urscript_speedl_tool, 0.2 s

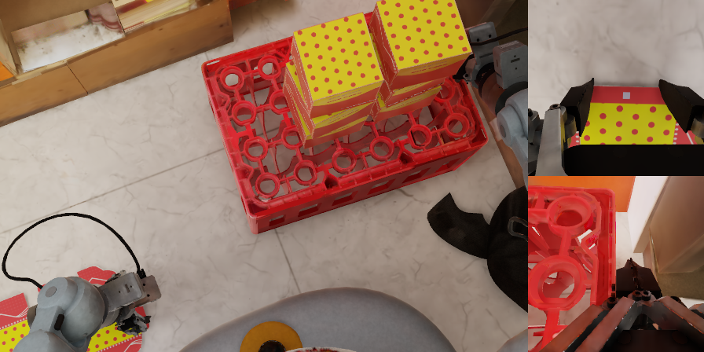R 340 1171 510, -18 66 72, 95 -7 31, 0. L -233 1355 53, 18 98 8, 39 0 -92, 65. Camera 1365, 0 98 21, 100 0 0

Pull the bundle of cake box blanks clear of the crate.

speedl(in_tool([0.000, 0.000, 0.000, 0.00, 0.00, 0.00]), a=5) # right
rq_move(255) # right
speedl(in_tool([-0.112, 0.004, -0.022, 0.00, 0.03, 0.02]), a=5) # left
rq_move(73) # left
